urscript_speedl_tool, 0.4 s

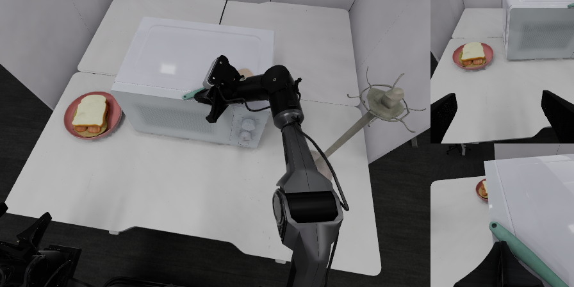R -41 517 383, -79 55 26, 32 2 95, 0. L -410 516 79, 20 47 86, 98 -3 -21, 100. Camera 783, 0 90 43, 100 0 0

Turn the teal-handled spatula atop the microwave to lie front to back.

speedl(in_tool([0.027, 0.000, 0.036, 0.00, 0.02, -0.03]), a=5) # right
rq_move(255) # right
speedl(in_tool([0.000, 0.000, 0.000, 0.00, 0.00, 0.00]), a=5) # left
rq_move(0) # left
